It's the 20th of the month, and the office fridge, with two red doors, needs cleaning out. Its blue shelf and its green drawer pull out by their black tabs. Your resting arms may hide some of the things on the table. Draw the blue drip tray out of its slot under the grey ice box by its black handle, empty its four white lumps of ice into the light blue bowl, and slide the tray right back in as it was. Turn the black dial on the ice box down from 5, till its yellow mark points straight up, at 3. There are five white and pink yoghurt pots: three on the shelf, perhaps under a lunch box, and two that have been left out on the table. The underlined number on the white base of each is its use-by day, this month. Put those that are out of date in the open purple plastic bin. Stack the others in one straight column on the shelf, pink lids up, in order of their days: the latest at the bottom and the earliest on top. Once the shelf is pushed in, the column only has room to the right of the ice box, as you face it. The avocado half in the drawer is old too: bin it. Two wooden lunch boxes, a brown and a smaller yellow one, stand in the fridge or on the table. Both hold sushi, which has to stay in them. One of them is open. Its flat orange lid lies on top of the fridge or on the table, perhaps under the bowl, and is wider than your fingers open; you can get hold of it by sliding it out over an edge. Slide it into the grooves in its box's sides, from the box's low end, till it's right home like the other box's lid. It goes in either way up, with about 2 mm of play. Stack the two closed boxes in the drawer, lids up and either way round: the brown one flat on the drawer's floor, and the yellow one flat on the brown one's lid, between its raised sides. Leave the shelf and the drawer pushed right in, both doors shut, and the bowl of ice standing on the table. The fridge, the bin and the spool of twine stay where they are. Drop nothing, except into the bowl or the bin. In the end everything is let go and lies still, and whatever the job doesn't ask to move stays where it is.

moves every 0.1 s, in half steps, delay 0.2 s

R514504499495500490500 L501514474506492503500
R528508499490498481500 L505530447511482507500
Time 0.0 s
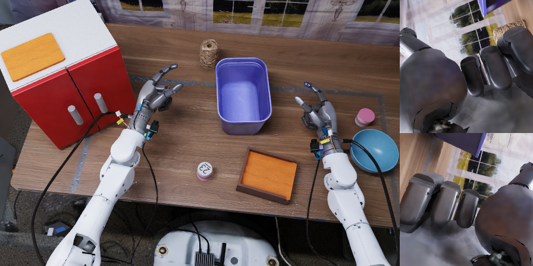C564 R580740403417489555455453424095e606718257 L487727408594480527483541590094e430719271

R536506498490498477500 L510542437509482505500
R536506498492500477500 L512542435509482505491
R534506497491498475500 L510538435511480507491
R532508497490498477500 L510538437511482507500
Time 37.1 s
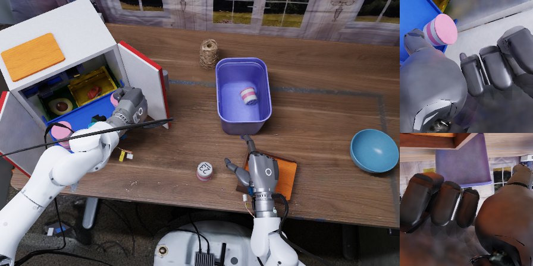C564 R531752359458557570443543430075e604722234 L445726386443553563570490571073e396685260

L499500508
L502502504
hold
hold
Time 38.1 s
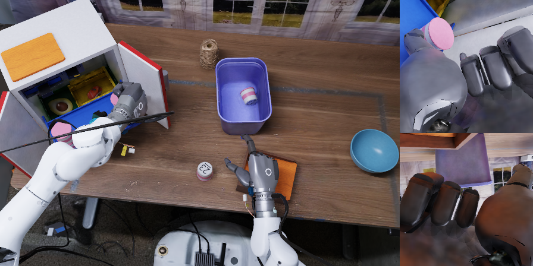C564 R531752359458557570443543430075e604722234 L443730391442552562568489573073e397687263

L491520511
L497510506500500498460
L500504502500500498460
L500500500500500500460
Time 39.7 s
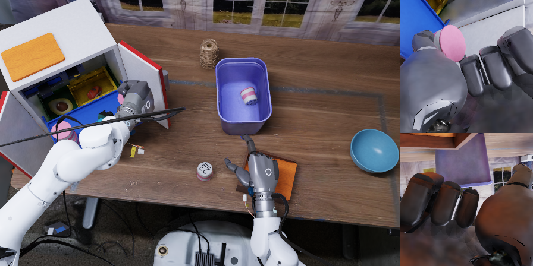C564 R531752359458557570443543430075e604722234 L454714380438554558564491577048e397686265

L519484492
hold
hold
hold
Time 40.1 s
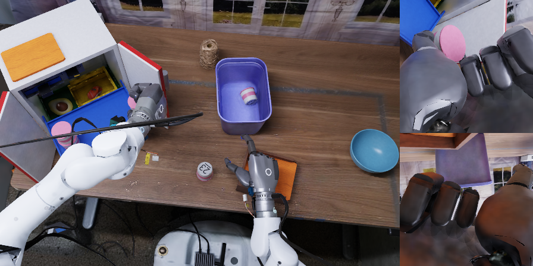C564 R531752359458557570443543430075e604722234 L460709375438553558563490577048e398686267

hold
L481520512502498500490
L464540522500496500490
L454558523496492500490
L467540515
L469542513
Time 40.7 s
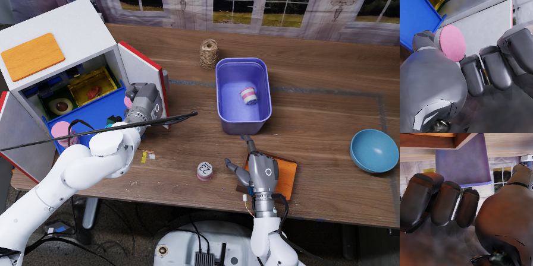C564 R531752359458557570443543430075e604722234 L454714380436552557561489578048e398687265

L464548520500496500490
L456550522500492500490
L471542513
L482538506
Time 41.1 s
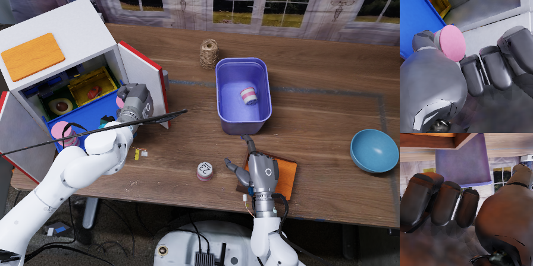C564 R531752359458557570443543430075e604722234 L447722384435552555559489580048e398689263

L490536503
L494536501
L496530500
L496524500498498500490
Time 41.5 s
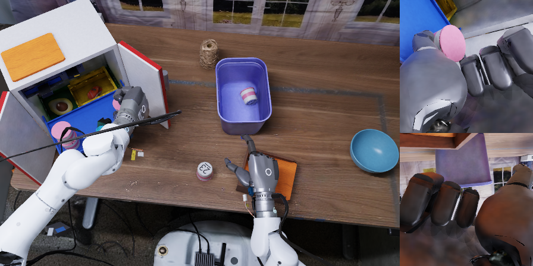C564 R531752359458557570443543430075e604722234 L444729385435552555558489580048e399691261

L498520500
L498516500
L498508500
L500510500
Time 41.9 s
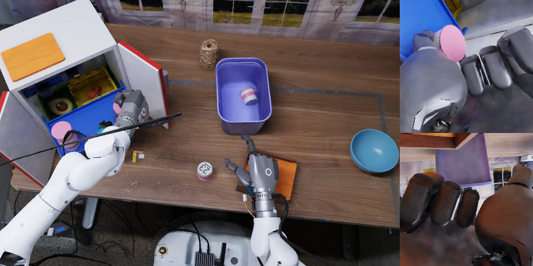C564 R531752359458557570443543430075e604722234 L443732386434552554558490581048e399692261

L500514500
L502512498
L502506498
L500504498500500500531
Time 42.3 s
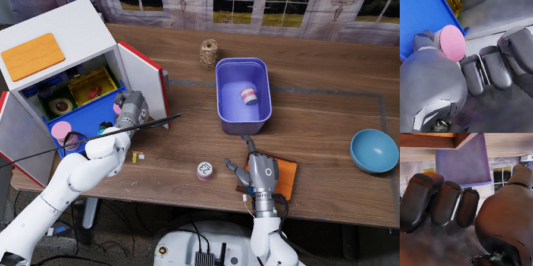C564 R531752359458557570443543430075e604722234 L443734386434552554558490581048e400693261

L500502498500500500531
L502502498500500500524
hold
hold
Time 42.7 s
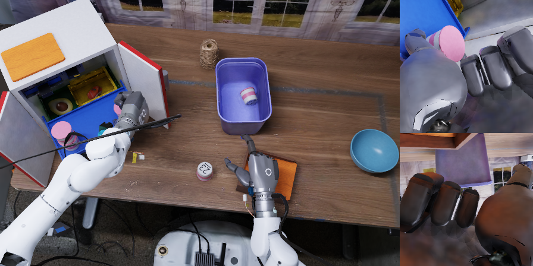C564 R531752359458557570443543430075e604722234 L443734386434552554558489581073e400693261

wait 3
L515478486
L532458475
L526444473499498492500
L510442475496494484500
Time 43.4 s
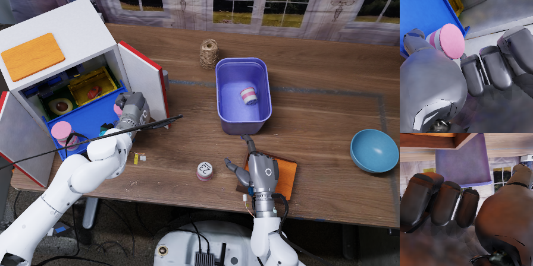C564 R531752359458557570443543430075e604722234 L446731383434553553557490582074e399693260

L478448484496488478500
L461458492493484473500
L447464491493480471500
L443464488493480471500
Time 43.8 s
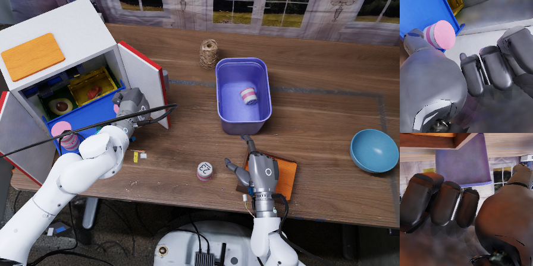C564 R531752359458557570443543430075e604722234 L445722378440566546549485586074e399692258

L442468480493480469500
L440468478493480471500
L437472474493480471500
L437470470493480471500
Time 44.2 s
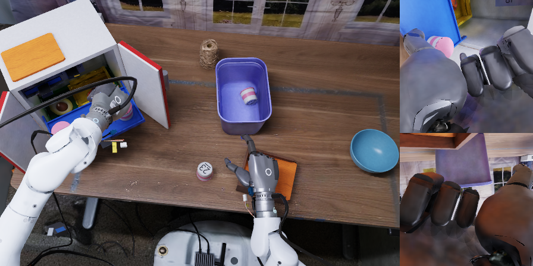C564 R531752359458557570443543430075e604722234 L435716374452581534533481592074e399694252

L435476468493478471500
L435478470495478470500
L437486470493480469500
L437490472493480471500
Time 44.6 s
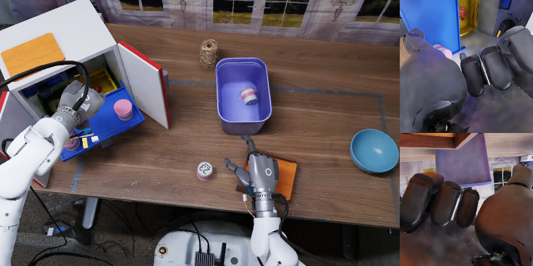C564 R531752359458557570443543430075e604722234 L424712367467592523516481597074e400696246

L458496486496488484500
L465500489496490484500
L466502485494488480500
L460504484494486480500
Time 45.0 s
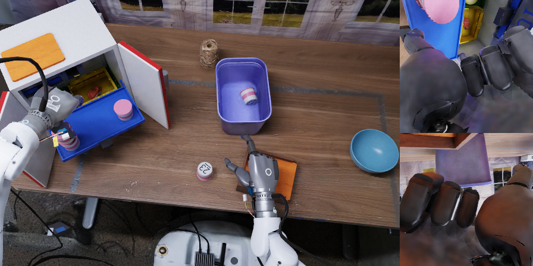C564 R531752359458557570443543430075e604722234 L416711363481597517504483599074e401698242

L477502492497492488500
L479502494497494492500
L481502494499494490500
L479502494499494490500
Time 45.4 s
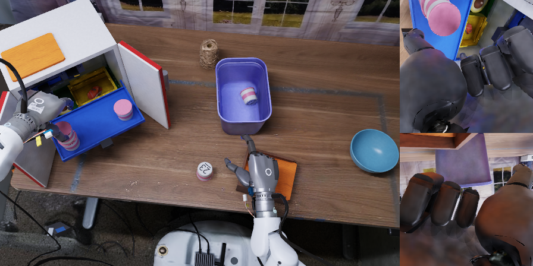C564 R531752359458557570443543430075e604722234 L411712361489599513496487599074e402698241

L483502494497494490500
L485500493497496492500
L483502494499496492500
L483502494499494492500
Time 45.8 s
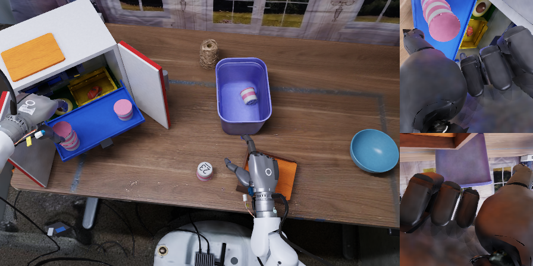C564 R531752359458557570443543430075e604722234 L408712360496599511491489599074e402699240

L490502497497496494500
L496498498
hold
hold
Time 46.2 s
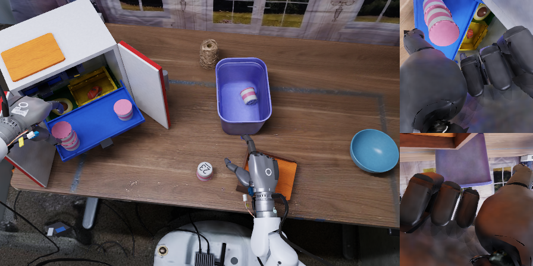C564 R531752359458557570443543430075e604722234 L406713359499600509488491599074e402699239

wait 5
L501530506
L501560508
L504566504
L504544500
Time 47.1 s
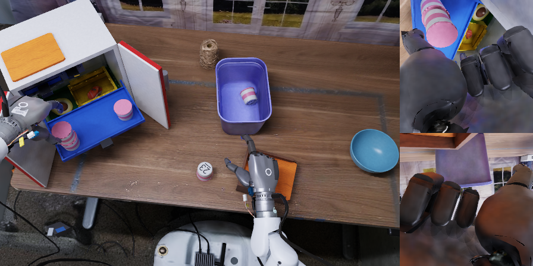C564 R531752359458557570443543430075e604722234 L405717360499599511488489599074e403700239

L504528500
L502516500500500500460
L502510498500500500460
L502504500500502500460
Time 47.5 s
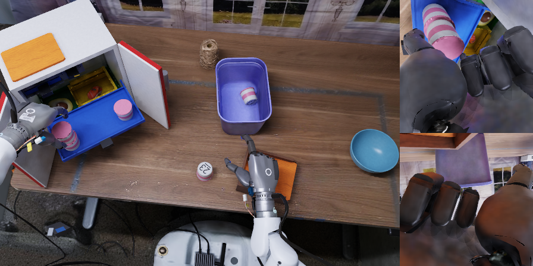C564 R531752359458557570443543430075e604722234 L405723360499600510488490599050e404702238

L502504498500502500460
L502504498500500500460
L502504498500500500460
L504474500
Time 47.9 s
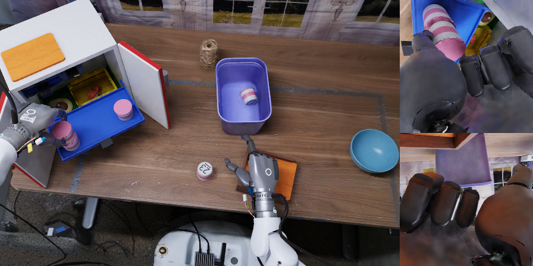C564 R531752359458557570443543430075e604722234 L405723360499599510488490599049e404701238

L506446501
L529442513
L554456523
L552476517
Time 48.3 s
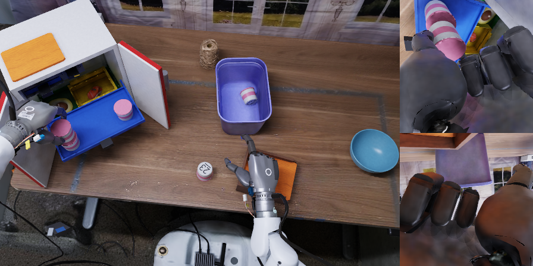C564 R531752359458557570443543430075e604722234 L407717361499600509487491599049e403700240

L554482517
L560484522
L571484523
L571484523
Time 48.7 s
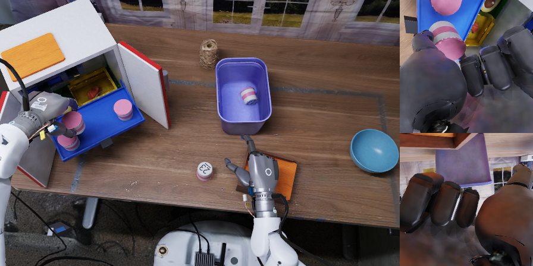C564 R531752359458557570443543430075e604722234 L419714364499600509487491599049e403700243

L575484523
L573482523
L572484521
L570484521
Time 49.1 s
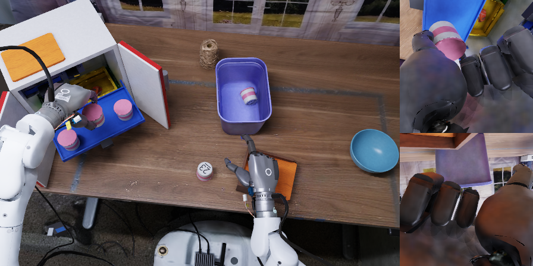C564 R531752359458557570443543430075e604722234 L432711369499600509488490599049e403700250

L566486520e490480539
L544488514e488478525
L535490511
L535490513
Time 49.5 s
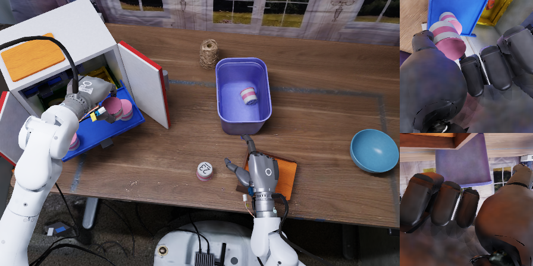C564 R531752359458557570443543430075e604722234 L443710372499600510488490599049e402698256

L535490511
L527490509
L521492508
L517492508e491482515
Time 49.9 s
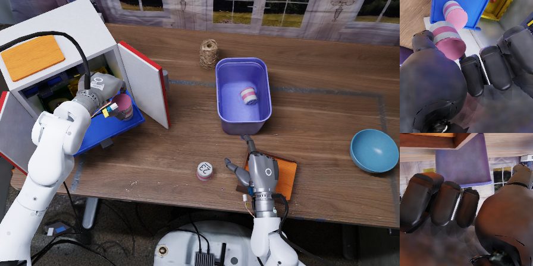C564 R531752359458557570443543430075e604722234 L450709374499600509488491599049e401696260

L517492506e489478513
L517492506
L519492504
L515492505
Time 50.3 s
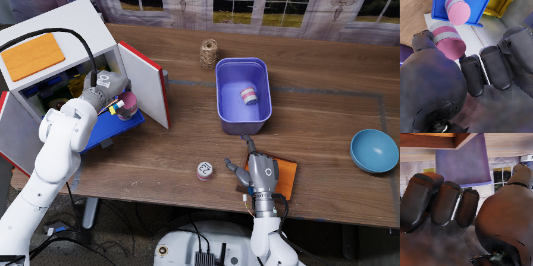C564 R531752359458557570443543430075e604722234 L452708375499600509488491599049e400694263

L507492505
L502494504
L500494502
L500494502
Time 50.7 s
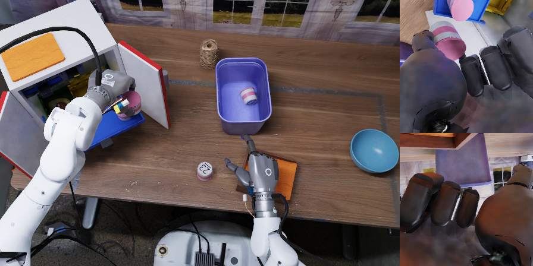C564 R531752359458557570443543430075e604722234 L454708375499600510489490599049e400693264

L500494502
L500494502
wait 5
L528508499500502500490
L556516497500506500490
L575524491498510498490
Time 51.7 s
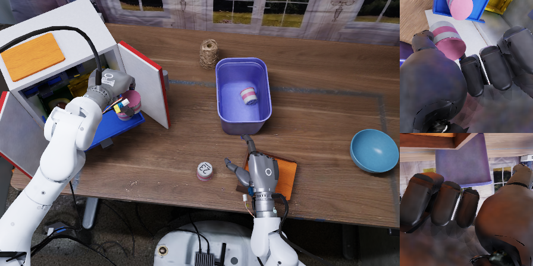C564 R531752359458557570443543430075e604722234 L455707376499599511488489599049e401693265

L554518493498506498490
L554516495500506500490
L564520496500506500490e509500529
L577526490498508498490e513502535
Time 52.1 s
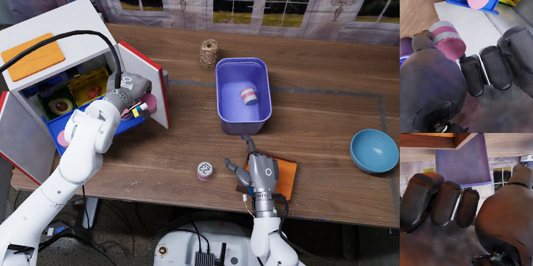C564 R531752359458557570443543430075e604722234 L467711375499599511492489599049e403694270

L554518493498506498490
L554518497498506498490
L563520504500506500490
L577526503498508500490
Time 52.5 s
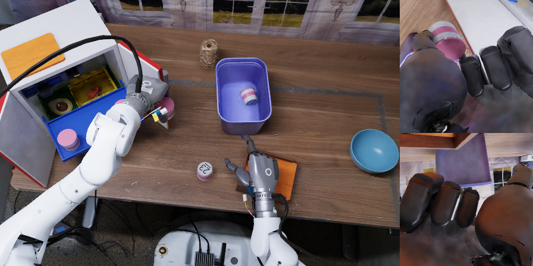C564 R531752359458557570443543430075e604722234 L478714375501599511495489599049e406695275

L548520499498506498490
L545520510498506498490
L553524525e532510539
L565528526498506500490e539510544
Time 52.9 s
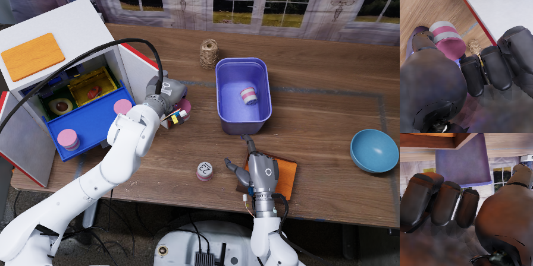C564 R531752359458557570443543430075e604722234 L489717376502599511499489599049e412699282

L558524537500506502490
L553522547
L551522551498504500490
L535516533
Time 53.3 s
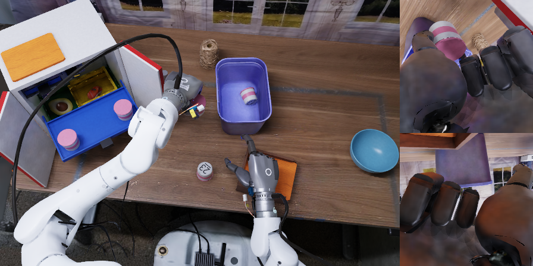C564 R531752359458557570443543430075e604722234 L501721384501599511502489599049e419701290

L534514535
L545514546500502500490
L553516551500504502490
L534512535
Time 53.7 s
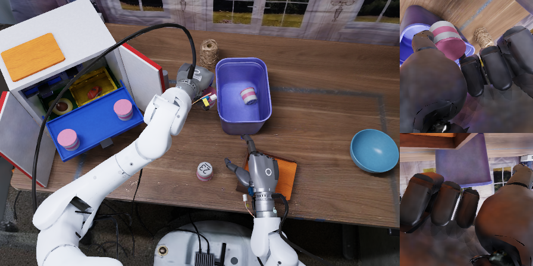C564 R531752359458557570443543430075e604722234 L509724392502599510503490599049e427702297

L534512535
L543514546
L553514551500504500490
L534512535
